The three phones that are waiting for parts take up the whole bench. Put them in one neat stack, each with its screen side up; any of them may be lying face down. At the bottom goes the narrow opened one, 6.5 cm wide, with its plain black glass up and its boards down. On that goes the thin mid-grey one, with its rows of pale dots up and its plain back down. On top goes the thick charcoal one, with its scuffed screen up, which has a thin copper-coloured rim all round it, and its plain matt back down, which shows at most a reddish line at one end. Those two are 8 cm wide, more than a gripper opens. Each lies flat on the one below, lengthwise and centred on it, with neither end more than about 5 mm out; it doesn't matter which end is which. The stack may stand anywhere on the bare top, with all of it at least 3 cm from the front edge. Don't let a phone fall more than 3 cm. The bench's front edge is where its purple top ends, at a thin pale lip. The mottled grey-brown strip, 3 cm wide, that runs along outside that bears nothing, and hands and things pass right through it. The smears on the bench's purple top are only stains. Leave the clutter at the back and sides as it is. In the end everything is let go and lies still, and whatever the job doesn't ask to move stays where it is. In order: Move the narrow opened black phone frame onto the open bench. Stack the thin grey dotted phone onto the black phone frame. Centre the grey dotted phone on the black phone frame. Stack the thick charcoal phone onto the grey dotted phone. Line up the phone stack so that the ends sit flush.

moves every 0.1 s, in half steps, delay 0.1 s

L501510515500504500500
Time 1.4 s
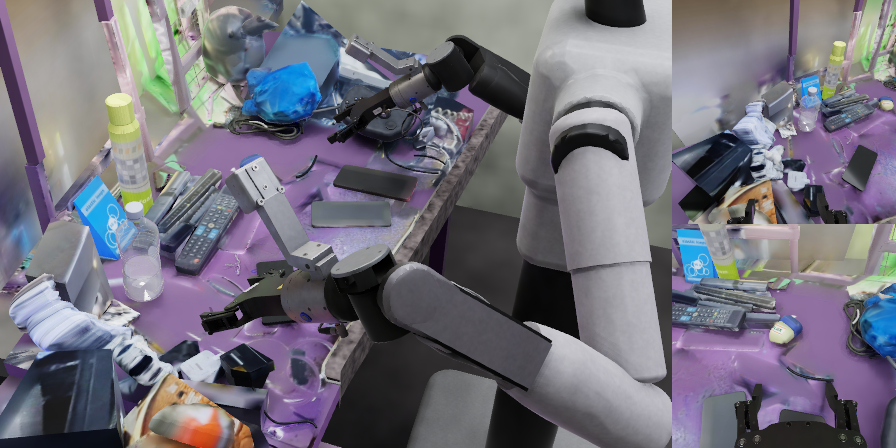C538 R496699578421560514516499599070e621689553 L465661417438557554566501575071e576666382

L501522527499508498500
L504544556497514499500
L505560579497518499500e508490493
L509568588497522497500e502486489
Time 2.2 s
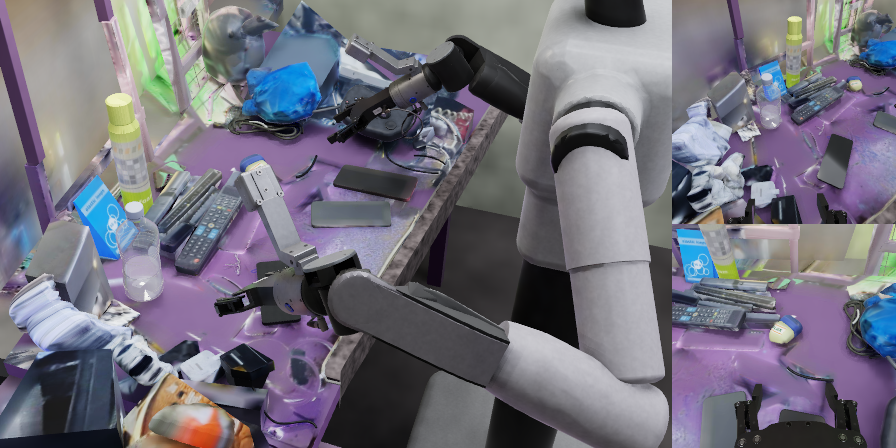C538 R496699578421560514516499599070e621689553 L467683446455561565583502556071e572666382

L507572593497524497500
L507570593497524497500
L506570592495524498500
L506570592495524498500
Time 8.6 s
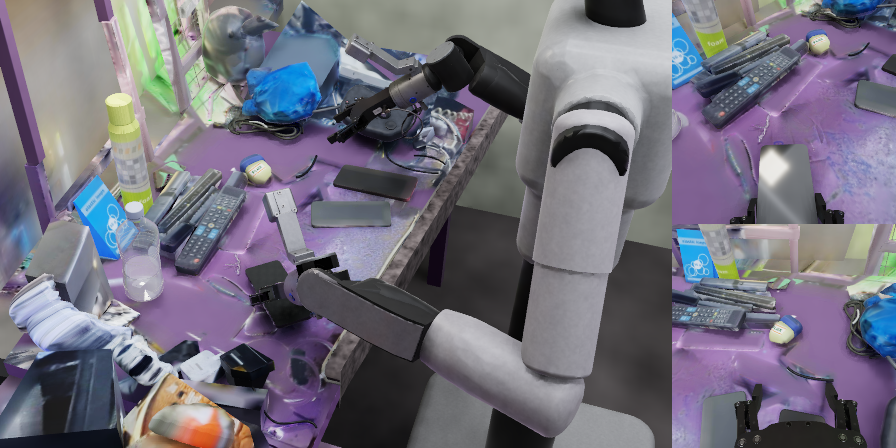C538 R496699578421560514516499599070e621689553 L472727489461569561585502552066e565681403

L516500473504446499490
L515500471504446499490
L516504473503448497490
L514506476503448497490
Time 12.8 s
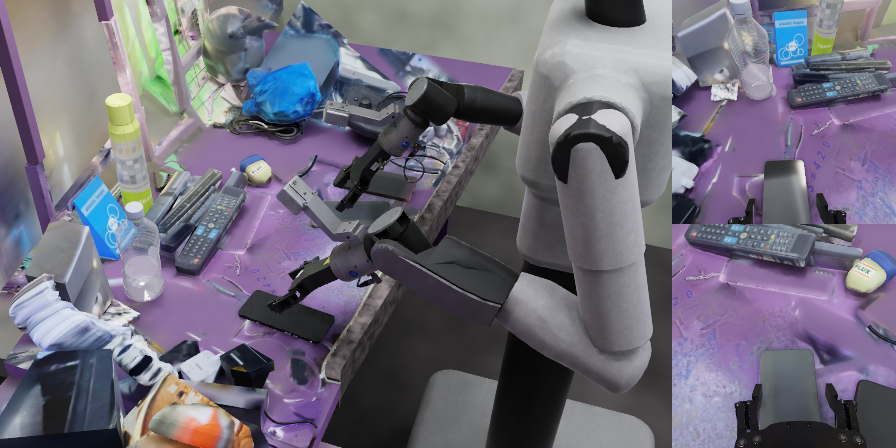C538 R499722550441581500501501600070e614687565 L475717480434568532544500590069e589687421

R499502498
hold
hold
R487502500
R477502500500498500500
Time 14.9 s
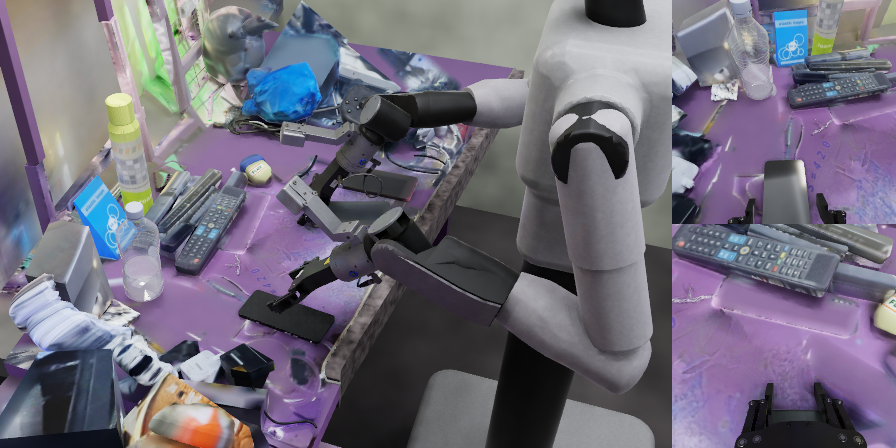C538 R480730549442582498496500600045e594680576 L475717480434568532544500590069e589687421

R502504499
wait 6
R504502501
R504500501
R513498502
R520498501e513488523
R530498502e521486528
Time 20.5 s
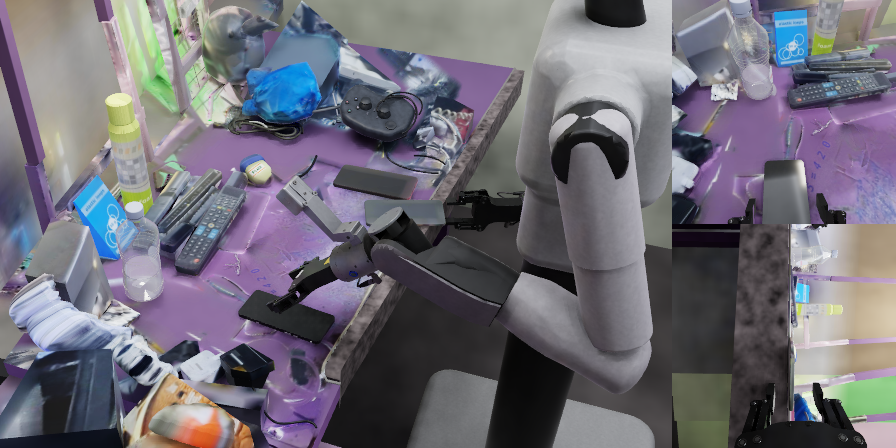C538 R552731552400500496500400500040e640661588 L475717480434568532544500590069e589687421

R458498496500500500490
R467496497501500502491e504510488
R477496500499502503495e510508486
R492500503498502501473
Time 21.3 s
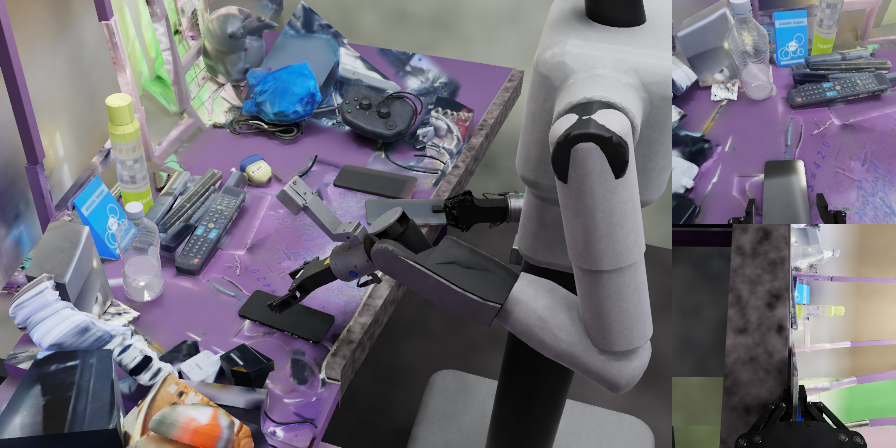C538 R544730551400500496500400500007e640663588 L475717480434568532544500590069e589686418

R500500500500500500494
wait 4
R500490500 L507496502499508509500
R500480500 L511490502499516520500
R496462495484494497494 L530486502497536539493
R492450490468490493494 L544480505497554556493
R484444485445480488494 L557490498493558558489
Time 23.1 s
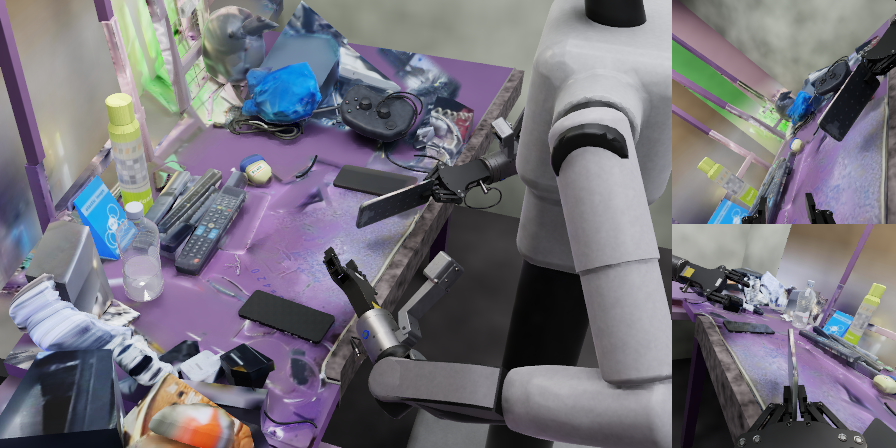C538 R536711540413504450451476583007e632646602 L501702484473498596558580518043e579668384

R473482480435472458494 L522486520501552561500
R472478476431468446494 L519484523502550563500
R471476474426464438494 L534490524499560566500e363472497
R470466471421464431494 L530490519498552554500e382468498
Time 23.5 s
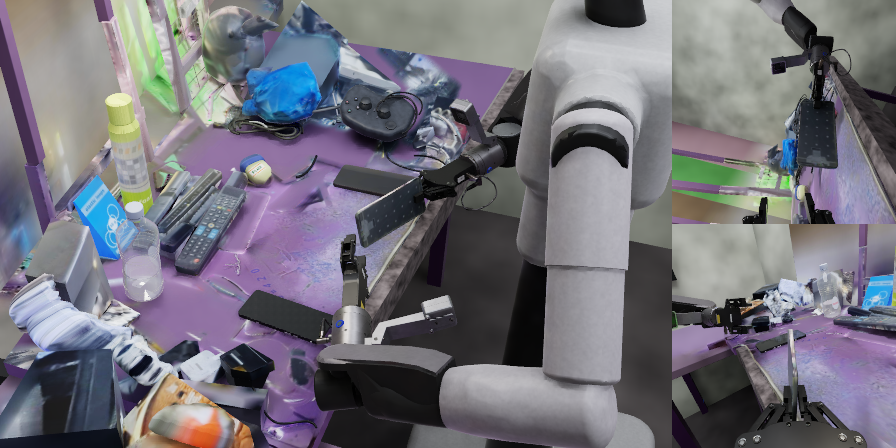C538 R532711535428507431437535570007e625647604 L508700489515495599518598502042e560671389

R468458471423464428494 L521490511498540541500e406464498
R465454474439468431494 L504494505498516518500
R465460481454472432494
R469460479459472434494
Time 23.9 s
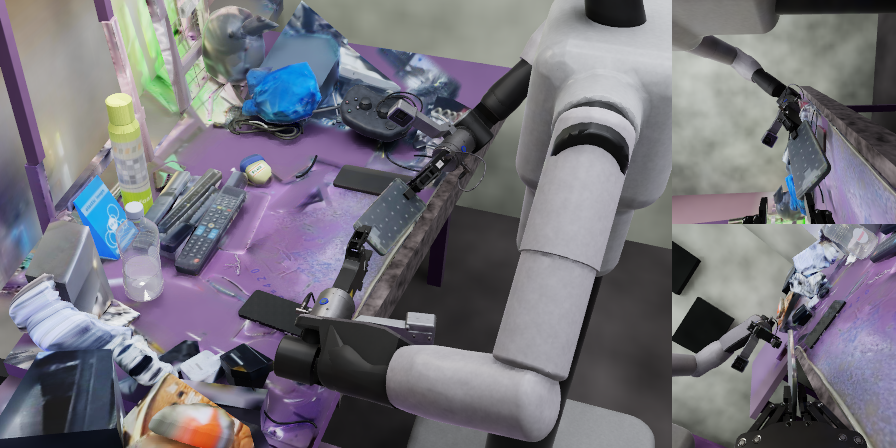C538 R527705528450504414464590525007e618649604 L511699490532500595500600500042e547666388

R470460481461472435494 Le477478489
R474470486472480453494 Le472472487
R478480493483488472494e475522490 L501506497
R490492495493494486494e491516493
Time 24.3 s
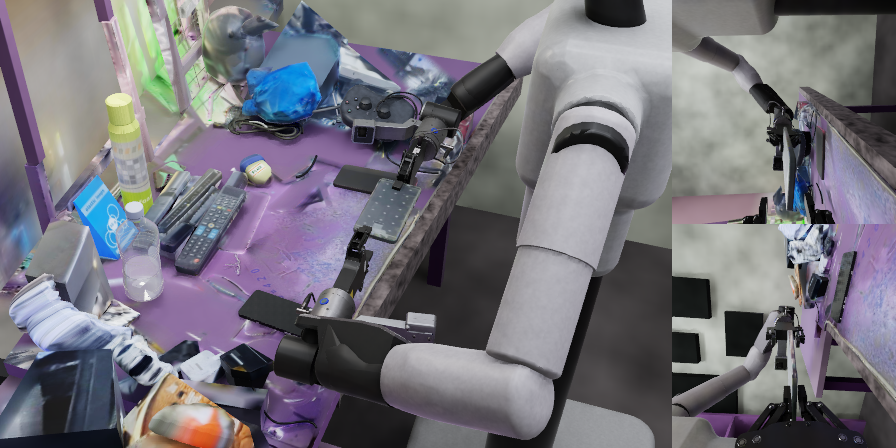C538 R523699525464501407496600502007e611652604 L511699490532501595500600499042e545664387

R494496500
hold
hold
hold
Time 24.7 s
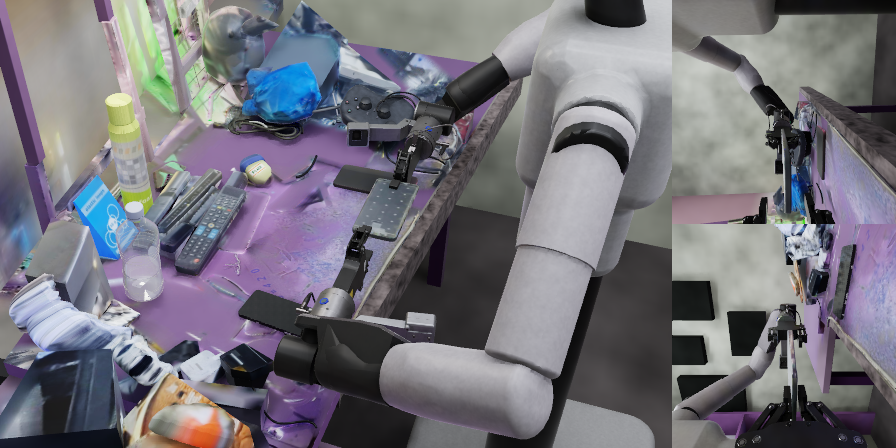C538 R522699525466500406500600500007e610654603 L511699490532500595500600500042e544664387

hold
hold
hold
L503500508
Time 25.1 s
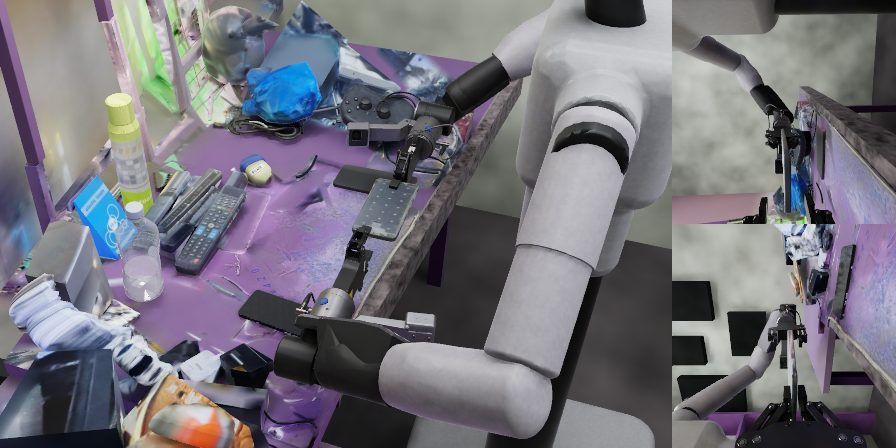C538 R522699525466500406500600500007e610654603 L511699490532500595500600500042e544664387

L507500514
L515498531502502499490
L519498540502504499490e484500508
L517494541502504499488e479496508
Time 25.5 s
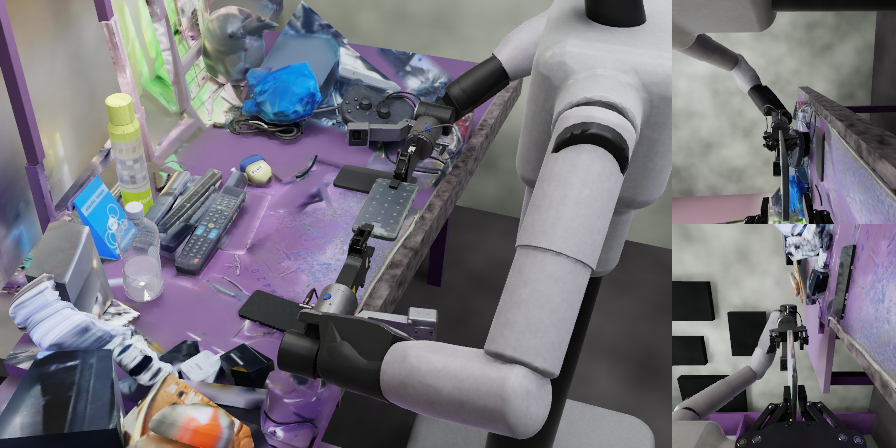C538 R522699525466500406500600500007e610654603 L512699494532500595500600500036e544665388

L517498534499504503493
L512498526501502502494
L509496518
L505498509502500499474e491492499
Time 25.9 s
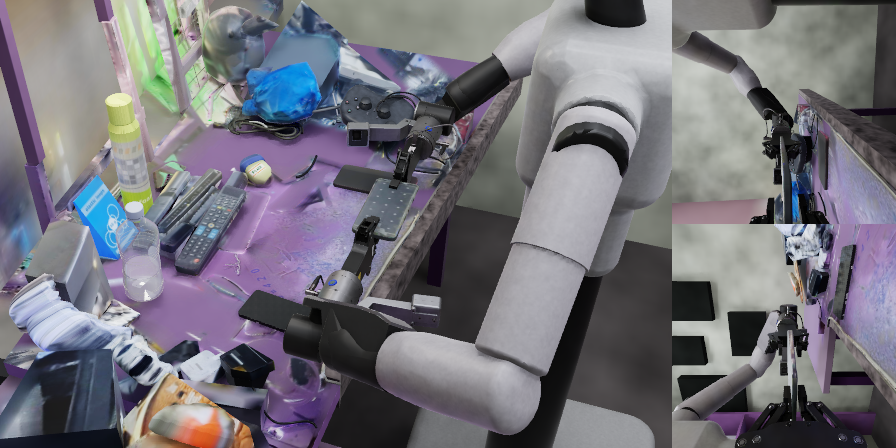C538 R522699525466500406500600500007e610654603 L515699500534501594500600499025e542665389

L503496503502500499475e490490497
L502500499500500500488
L502498499500500500494
L502498499500500500494
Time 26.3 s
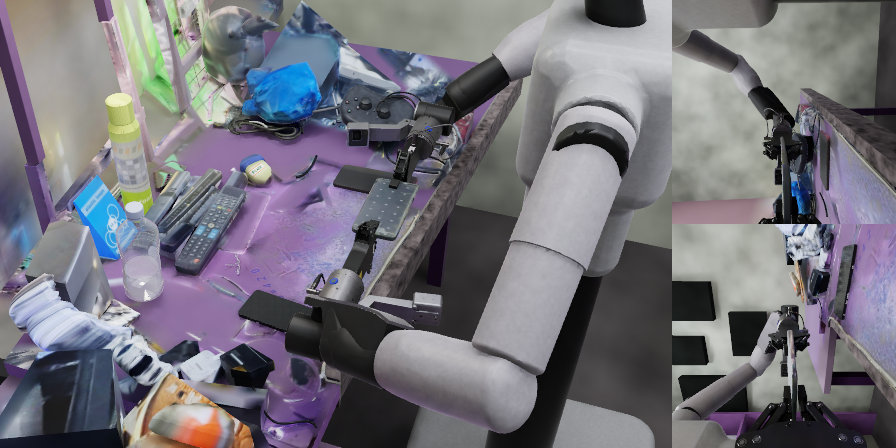C538 R522698525466500406500600500007e610654603 L515699501533500594500600500007e541664389

L502498499500500500494
L502500499
L500500500
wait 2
R500500500500500500520
R500500500500500500520
R500500500500500500515
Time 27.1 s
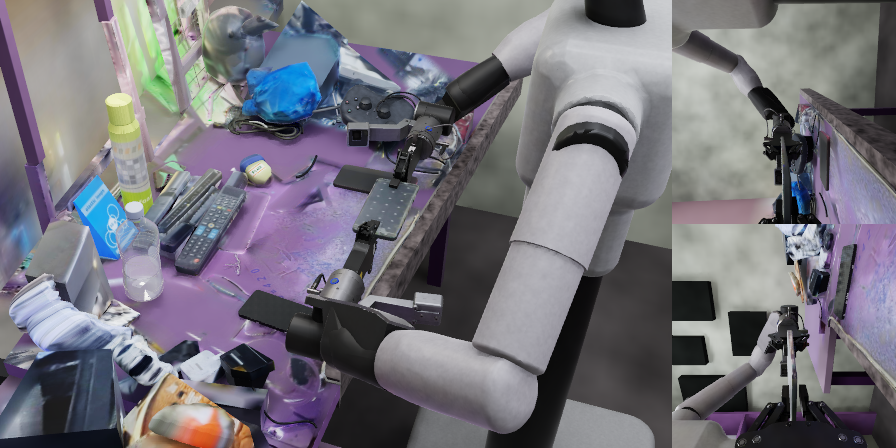C538 R522698525466500406500600500017e610654603 L515699501533500594500600500007e541664389

hold
hold
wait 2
R503500509
R508500521
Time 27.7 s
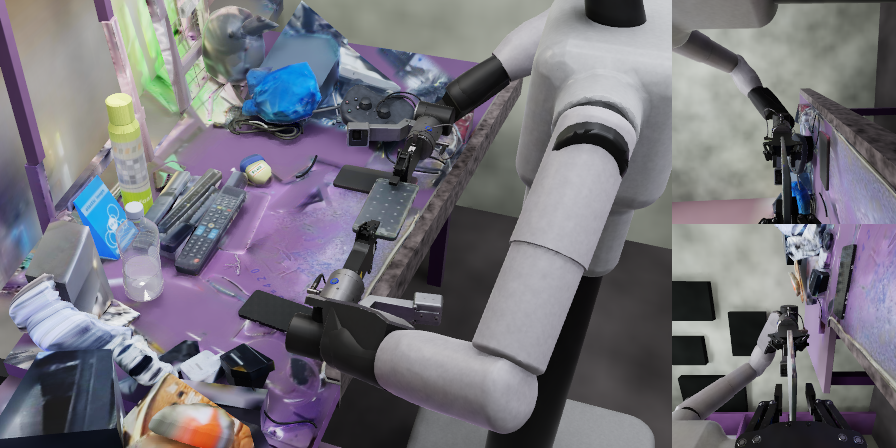C538 R523698525466500406500600500025e611653603 L515699501533500594500600500007e541664389

R514500538500500500511
R518500549500500500511
R513502542502500499511
R509502531502500499505
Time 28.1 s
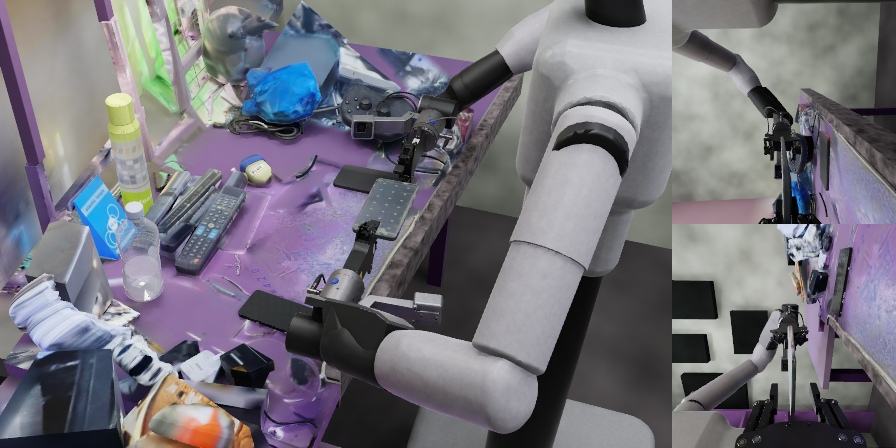C538 R525698533466500406500600500036e612651604 L515699501533500594500600500007e541664389

R506500515
R502500506
hold
hold
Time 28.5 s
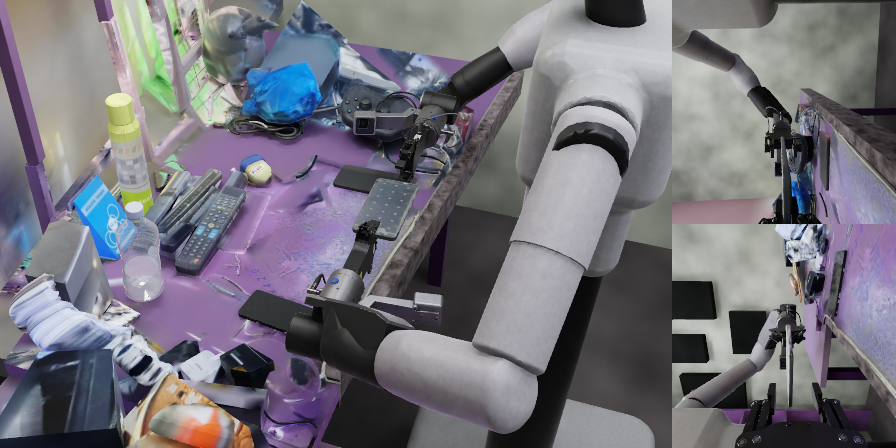C538 R526699536465501406500600501039e612650605 L515699501533500594500600500007e542663388

L497508491500486500494
L491516480500472500494
L490534455497450499494
L482544440499432498494
L490558427499422496494
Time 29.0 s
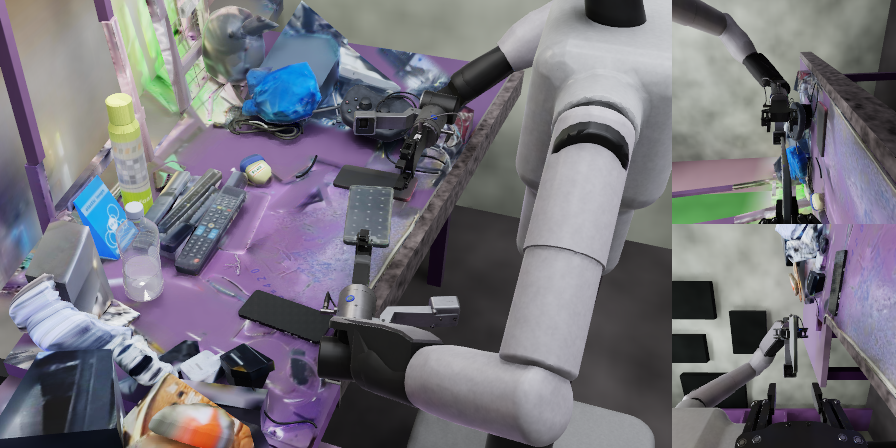C538 R526699536466501406500600501039e612650605 L510702496503499600498600501007e550660382

L489558423499414496494
L493558422498414494494
L491556424500414494494
L490552433502420495494
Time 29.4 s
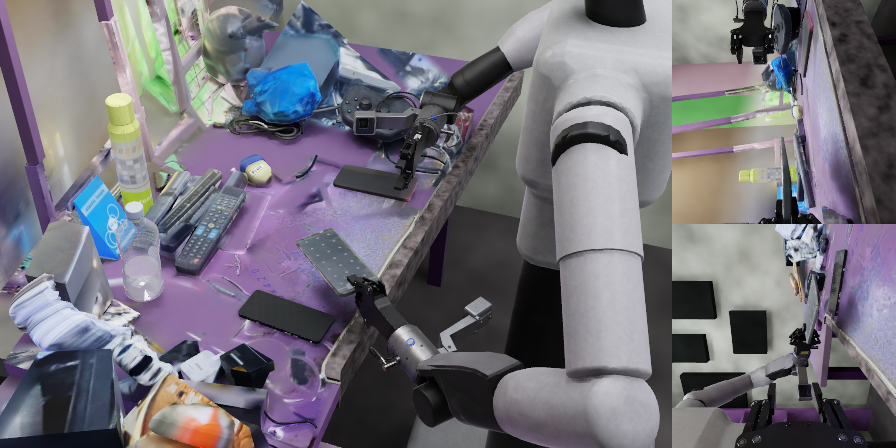C538 R526699536466501406500600501039e612650605 L504713479443500582498600499007e569658377

L489550442503428497494
L491538457501446497494
L496526472499464498494
L497512486500482500494
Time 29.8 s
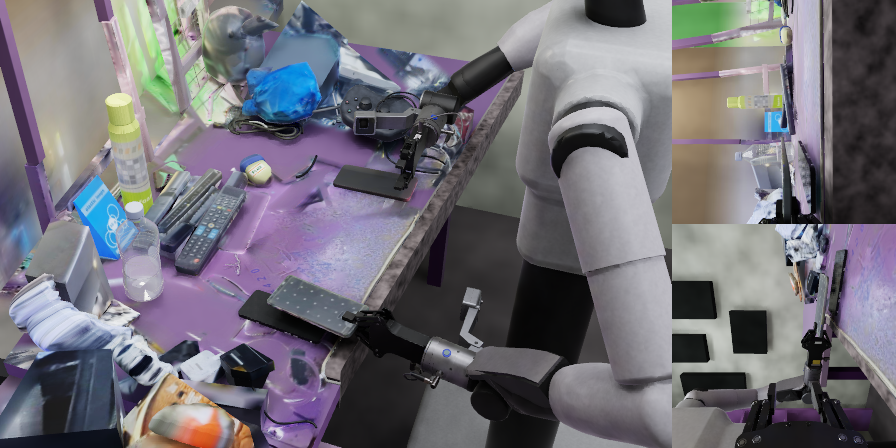C538 R526699536466500406500600501039e612650605 L501722468411500545500600500007e586667385

L501504496
hold
hold
hold
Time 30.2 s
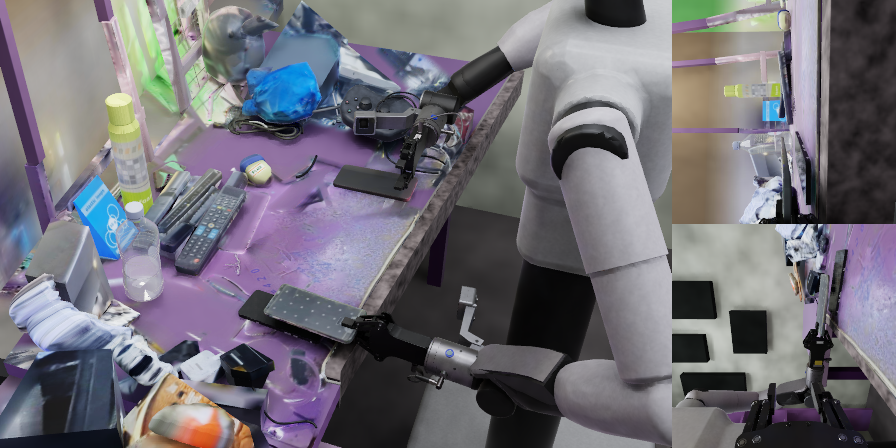C538 R526699536466500406500600500039e612650605 L501723467410500543500600500007e588669388

hold
L500508500
L500514500
L501524502
L501530504
L501522504
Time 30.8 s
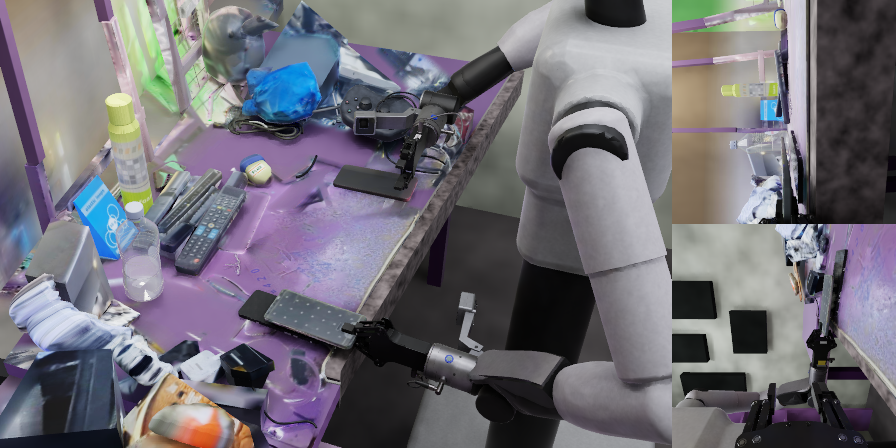C538 R526699536466500406500600500039e612650605 L501726467410500543500600500007e588670389

L499512504
L499506504500502500516
L501502504500502500516
L503500503500500500512
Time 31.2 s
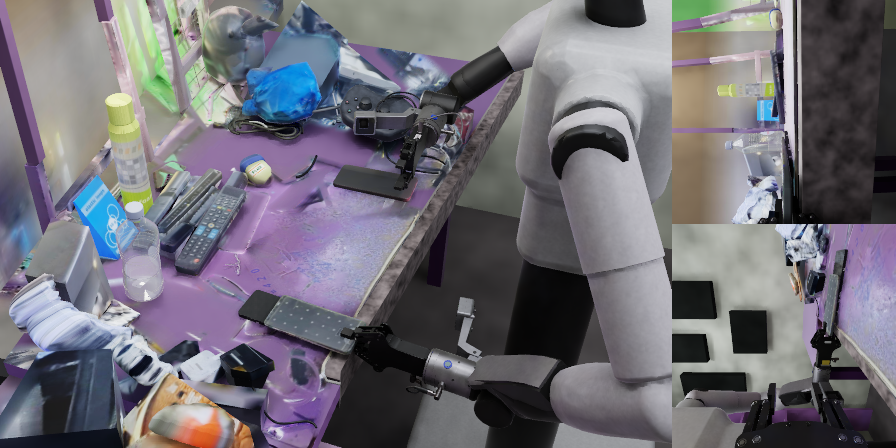C538 R526699536466500406500600500039e612650605 L500729467410500543500600500020e588672391

hold
L503500503
hold
hold
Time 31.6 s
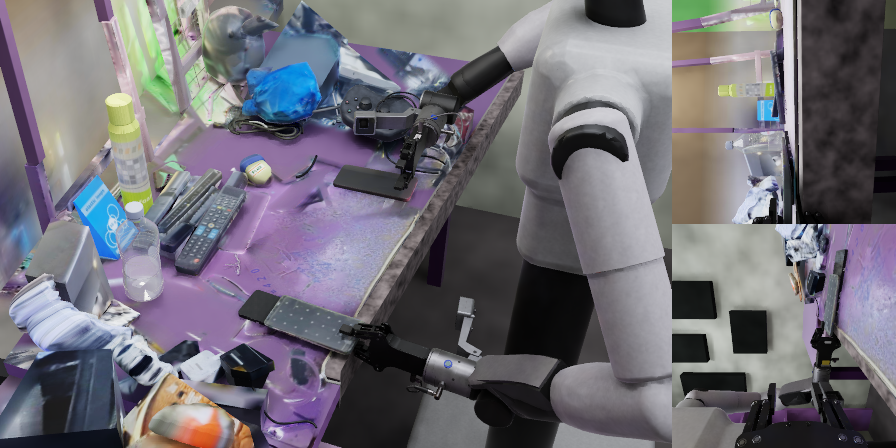C538 R526699536466500406500600500039e612650605 L501729467410500543500600500021e588672391

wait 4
L508500497
L516500492
L531500485504500499500
L539500479507500495500
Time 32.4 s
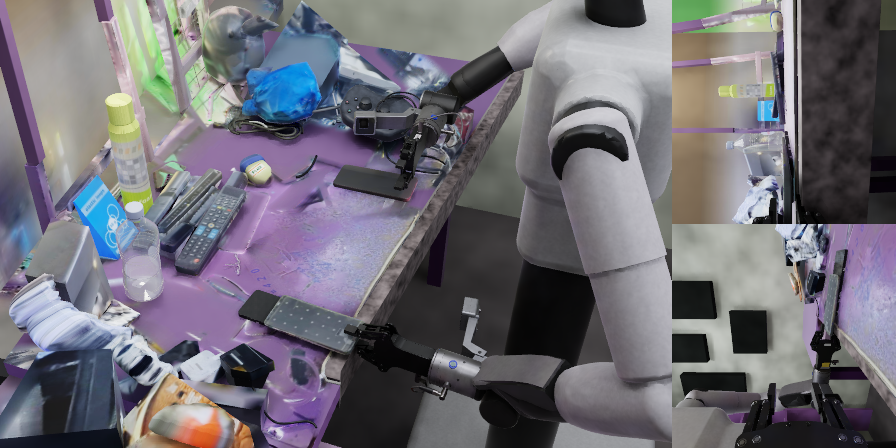C538 R526699536466500406500600500039e612650605 L503728466410500543500600501021e589671390

L531500480525498482500
L520498484543498472500
L507492491560496459508
L502490493571494450508
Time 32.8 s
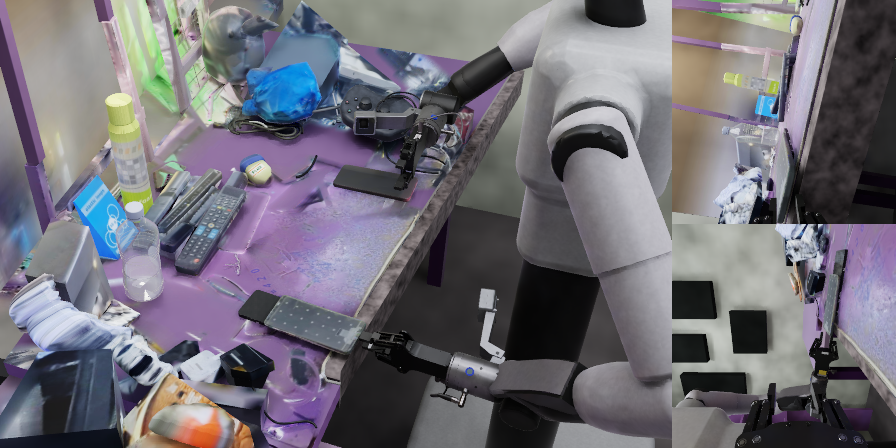C538 R526699536466500406500600500039e612650605 L509729463409505542517595525023e593667388

L499488498574492452508
L497492499571490450500
L496496499564486453500
L496498499557484458500
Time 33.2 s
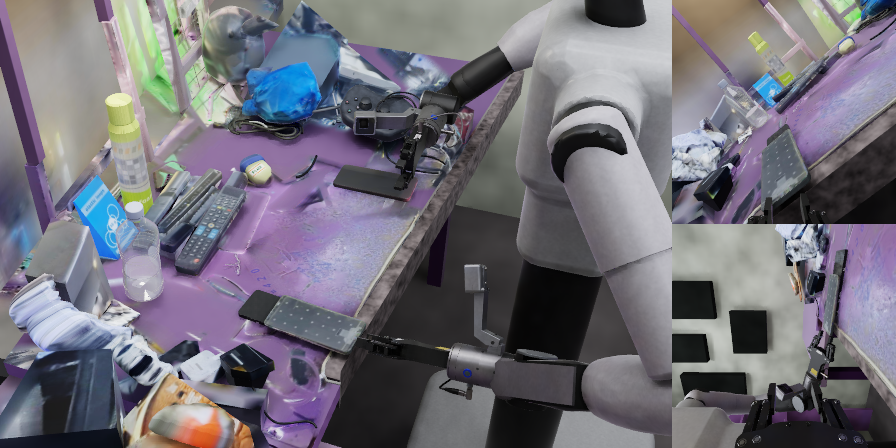C538 R526699536466500406500600500039e612650605 L509728463411519541545550574032e595663384

L496500499553486459500
L494498500551486460500
L494496500538490471500e514488497
L496494499527494481500e515492501
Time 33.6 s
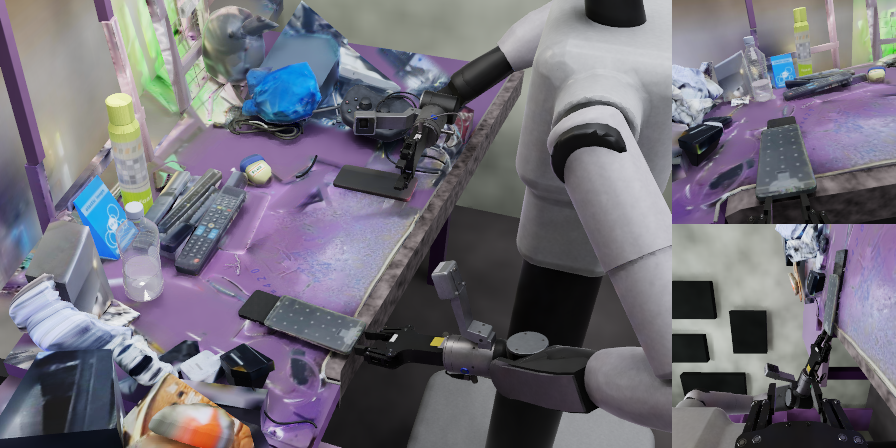C538 R526699536466500406500600500039e612650605 L508729463414529541546511588032e595660383

L495498493514494491500
L497498497
hold
hold
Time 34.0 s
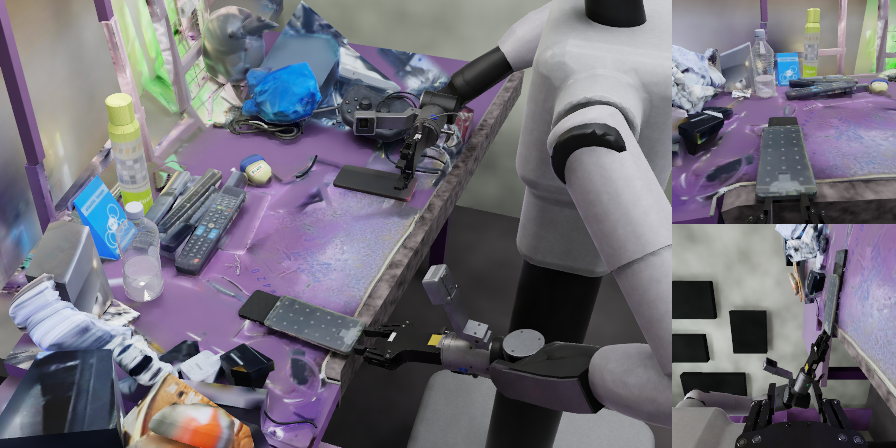C538 R526699536466500406500600500039e612650605 L508729463414531541544500590032e597660383

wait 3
L494500500
L491500503
L484500508
L481502511
L477502513
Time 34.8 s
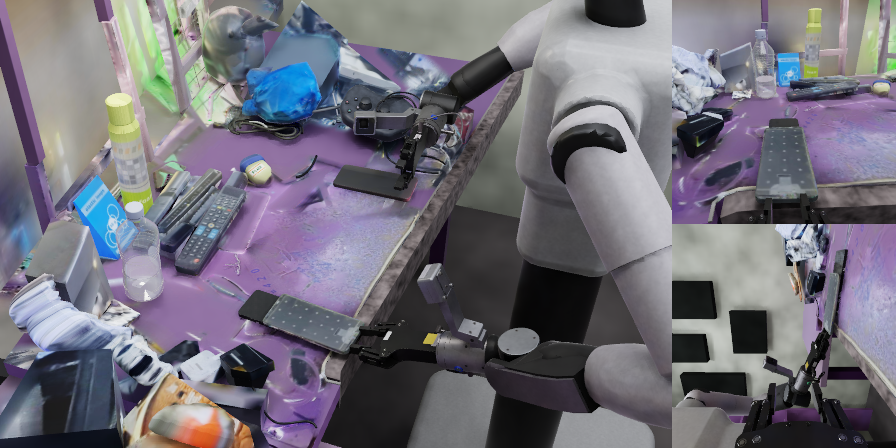C538 R526699536466500406500600500039e612650605 L506729464414531541543500590032e596661384

L476500515
L476500517
L478500516
L485500512
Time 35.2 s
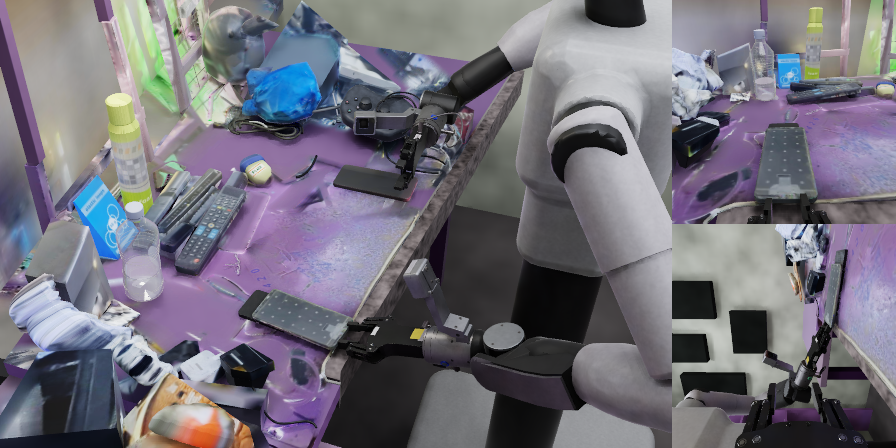C538 R526699536466500406500600500039e612650605 L500729467414531541543500590032e595664386

L490500508
L496502506
hold
hold
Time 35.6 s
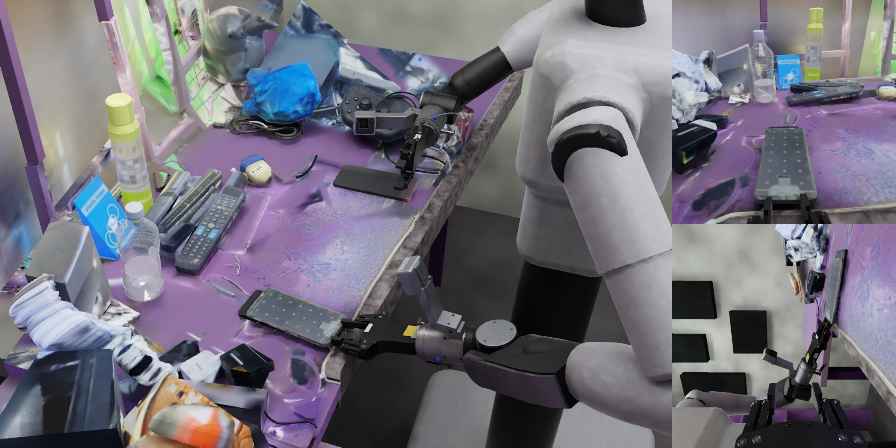C538 R526699536466500406500600500039e612650605 L499729468414531541543500590032e594666387

hold
L499502504
L496500506
L492500507500496500500
L490500508500494500500
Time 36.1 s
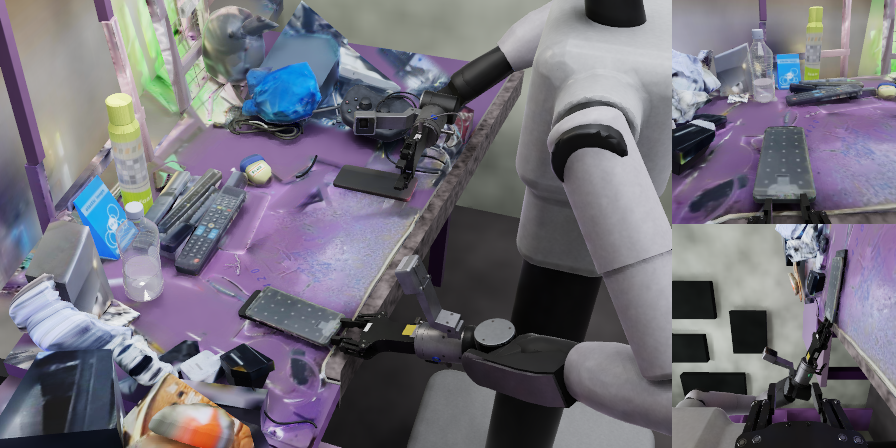C538 R526699536466500406500600500039e612650605 L498729469414531541543500590032e594666387

L493500509
L494498507500496500500
L497498503
hold
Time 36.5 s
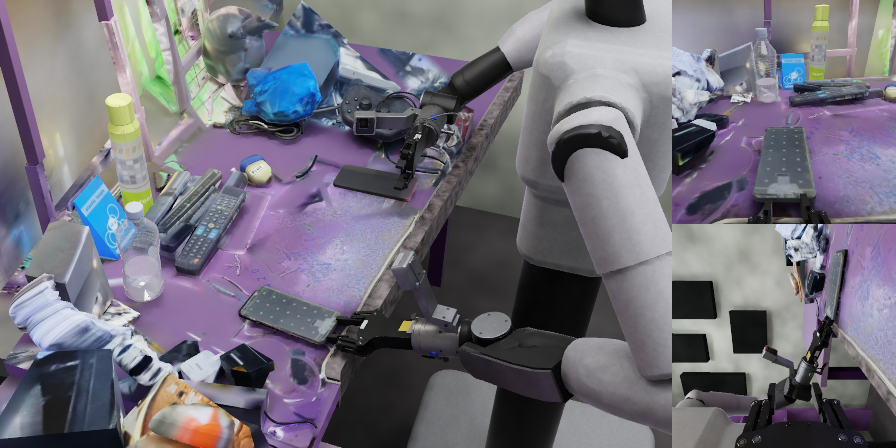C538 R526699536466500406500600500039e612650605 L497729470413531538540500592032e594668389

hold
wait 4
L505498496
L511496494
L514474493497500497500
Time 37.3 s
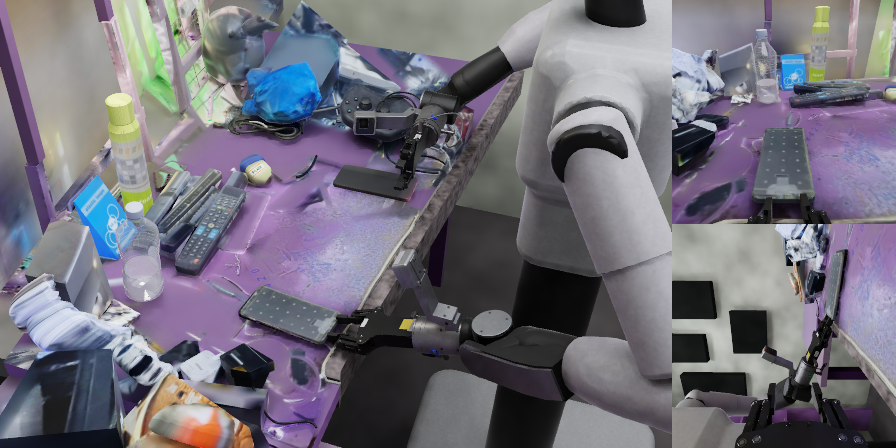C538 R526699536466500406500600500039e612650605 L498728470413531538540500592032e595667388

L514452491495500491500
L507446495497500492500
L501450497498500494500
L501474497
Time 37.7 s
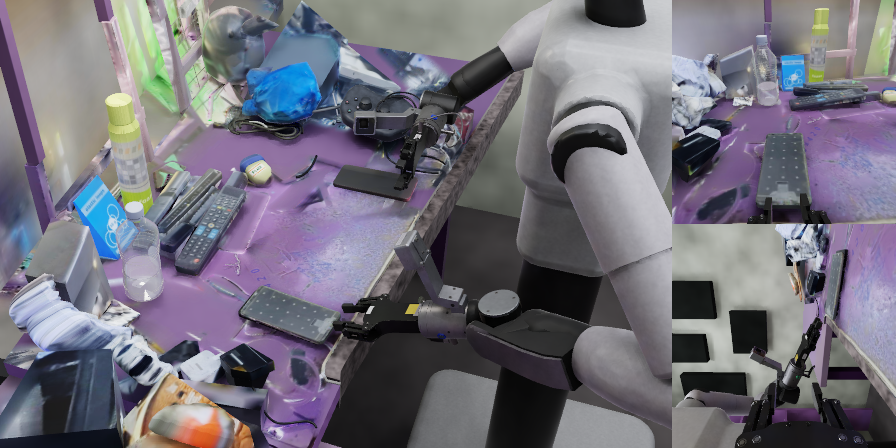C538 R526699536466500406500600500039e612650605 L500719469415537536539500592032e596663385

L499490498
hold
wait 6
R497506510510504498500
R494512519521506499500
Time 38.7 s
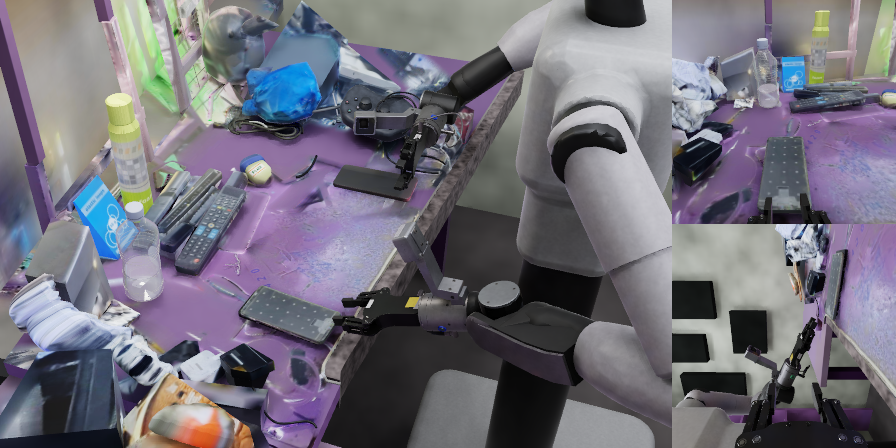C538 R526699536465503406501600503039e614648605 L499718469415537536539500592032e596661384

R487520539540512500500
R481528554555516499500
R482524560559518500500
R482524556559518500500
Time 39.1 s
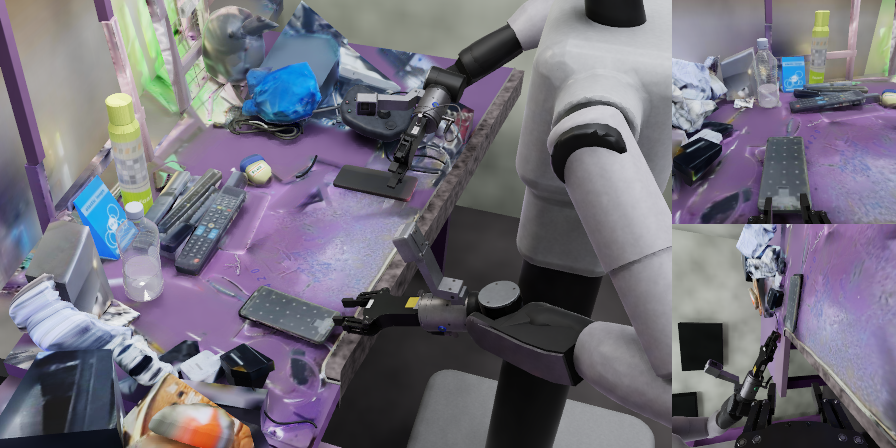C538 R523705545457532416504594534039e618640608 L499718469415537536539500592032e596661384

R483526557561516499500
R482526560563516498500
R479524559566518499505
R478524557564518500505
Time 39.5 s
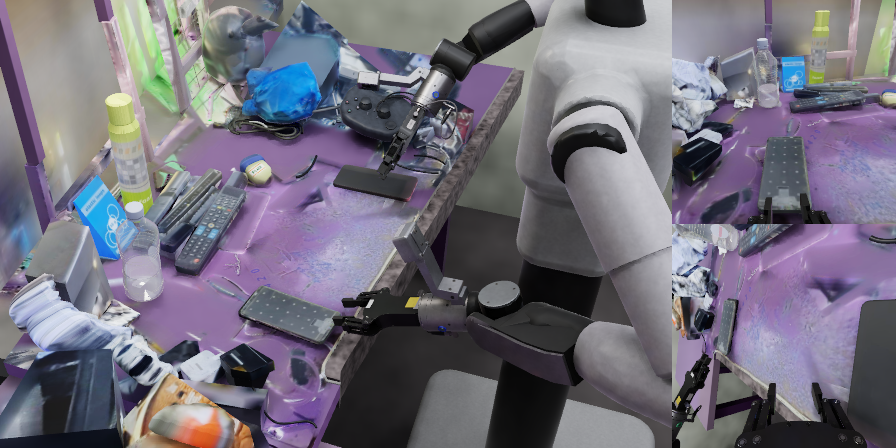C538 R518714560447570452515563577041e622632609 L499718469415537536539500592032e596661384

R481522552559516500500
R479522548557516498500
R479522542557516498500
R479524542558516500500
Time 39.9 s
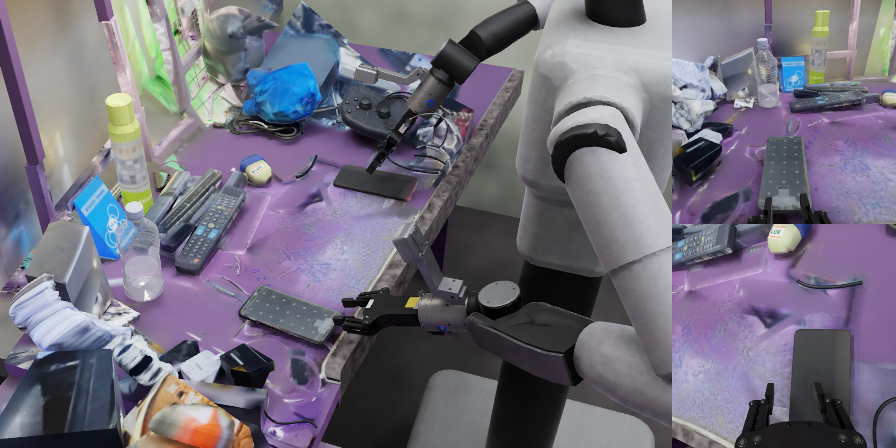C538 R514719575445584497528521594044e619636609 L499718469415537536539500592032e596661384

R484520525540510500500e469566484
R488516509523506498500e479554484
R498512505510504498500
R499506498
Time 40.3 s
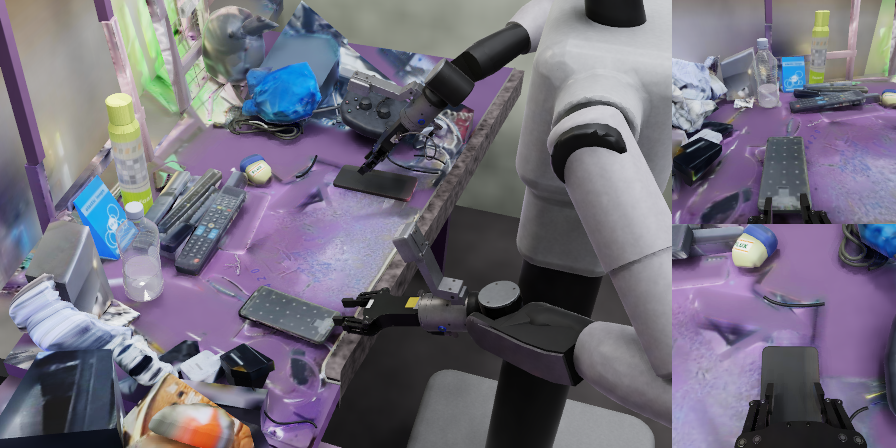C538 R512722579446582518533500595044e614645607 L499718469415537536539500592032e596661384

hold
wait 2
R489504504
R479504508
R454506515
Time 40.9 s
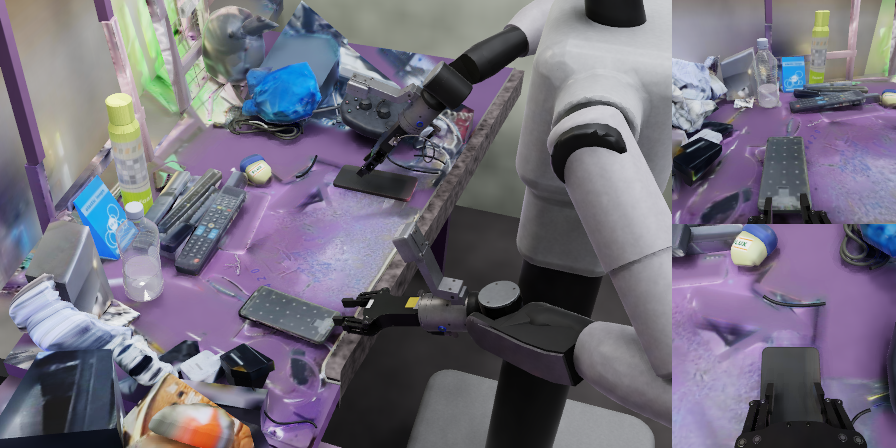C538 R510723580446582519533500595044e612648606 L499718469415537536539500592032e596661384

R433510520
R427510522
R431510521
R454518513
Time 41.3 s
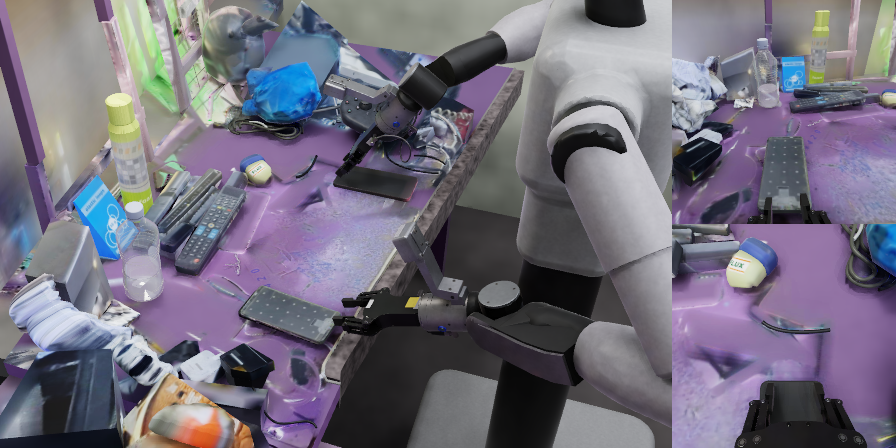C538 R499725583446582519533500595044e606652604 L499718469415537536539500592032e596661384

R472526506
R497524499
R509516497
R523508492
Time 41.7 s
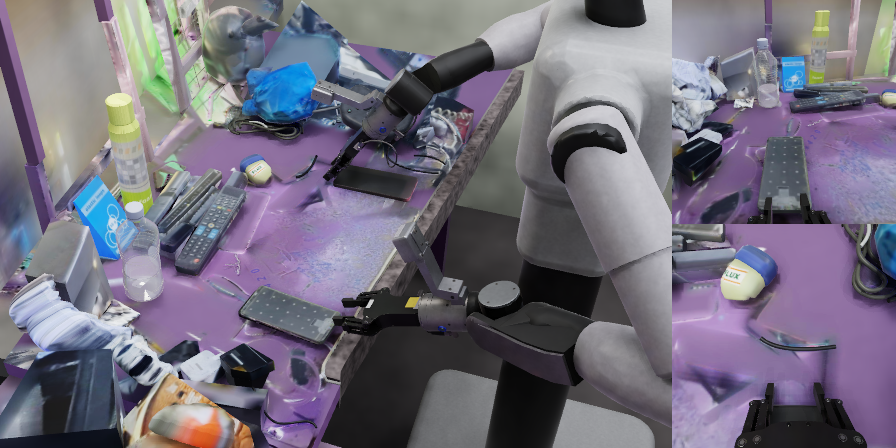C538 R495729585446582519533500594044e603654602 L499718469415537536539500592032e596661384

R532504488
R546504485
R557504481e540494505
R559506481e539494503
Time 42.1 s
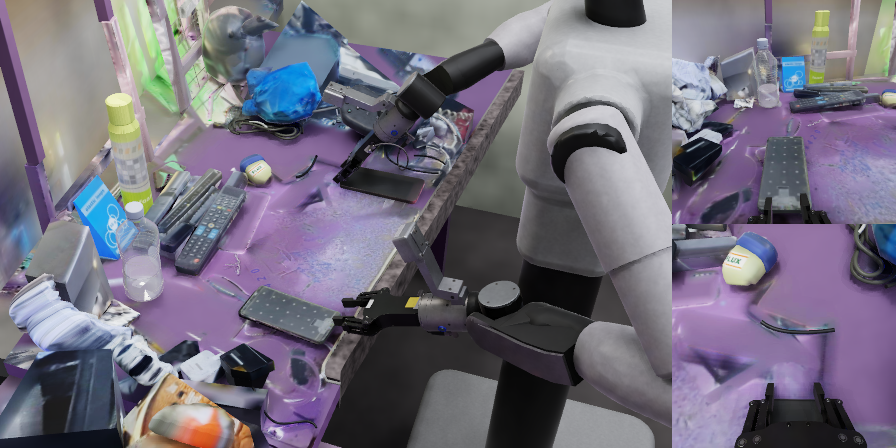C538 R501729582445581519533500594044e607653603 L499718469415537536539500592032e596661384

R554506480
R550506484
R546504485
R534506490
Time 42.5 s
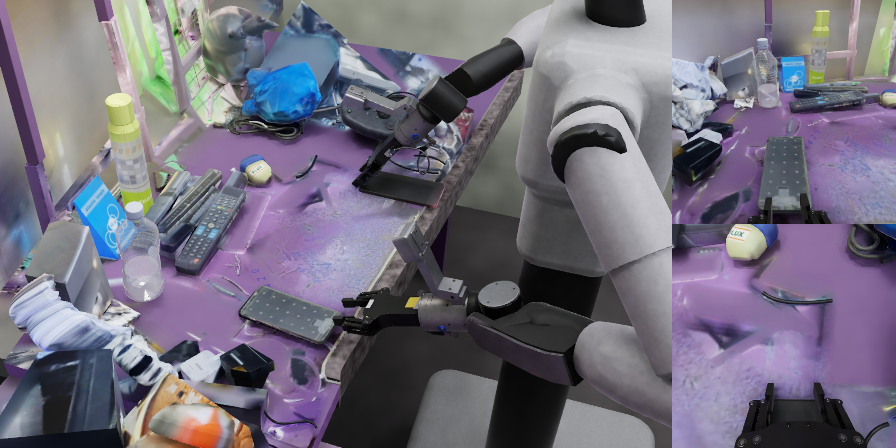C538 R511729579445581519533500594044e614651604 L499718469415537536539500592032e596661384

R523506492
R511504496
R508504497
R506502500
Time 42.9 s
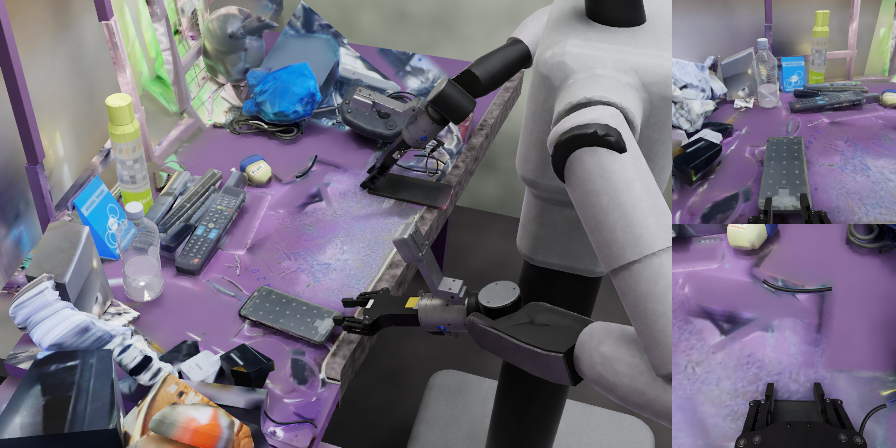C538 R513730578445582519533500594044e615650605 L499718469415537536539500592032e596661384

R506502500
R504504499
R504504499
R504502499
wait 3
R502492499503498501500
R502482499505496502500
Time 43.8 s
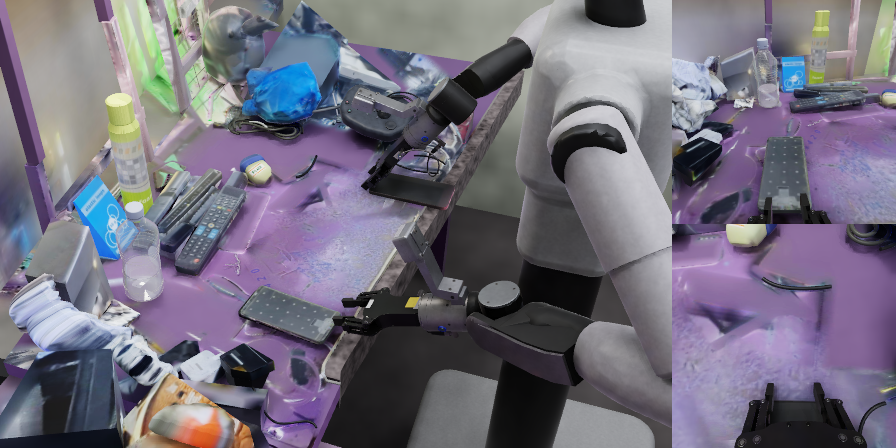C538 R514730578446582519533500595044e616649605 L499718469415537536539500592032e596661384

R521472492525486510500
R540464487542478516500
R575474466559466521500
R593478462574458528500
